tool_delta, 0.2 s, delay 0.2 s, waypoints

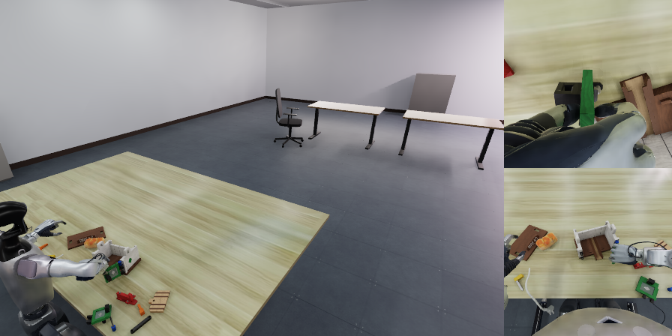R -729 1026 1030, 16 96 21, -77 -1 64, 11, tips -6 83 131, -3 107 130, -11 81 87, -26 81 86, -39 85 77. L -1025 895 1209, 62 60 51, 22 -75 62, 42, tips 0 70 136, -1 127 135, 12 82 88, 27 82 88, 40 85 79. Camera 1109, 0 41 91, 100 0 0

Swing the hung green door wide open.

R500484500492500474489i500500500m500500500r500500500 L500500500501500500504t500501500i500499500r500500500l500500500
